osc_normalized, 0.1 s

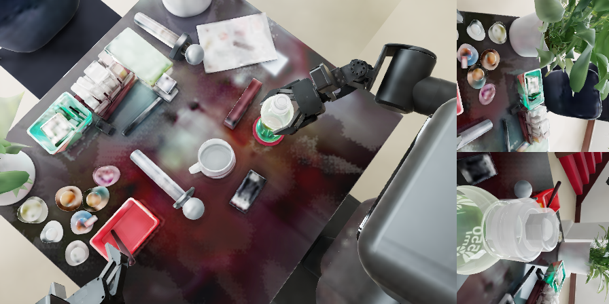R 261 -138 131, 45 78 -43, 86 -50 0, 68. L 361 325 247, 79 -23 -57, -26 -96 3, 107. Camera 202 97 870, 12 -15 -98, -79 -62 0

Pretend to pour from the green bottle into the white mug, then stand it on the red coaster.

[-0.002, 0.001, -0.009, 0.000, 0.000, 0.000, 0.50, 0.000, 0.000, 0.000, 0.000, 0.000, 0.000, -1.00]
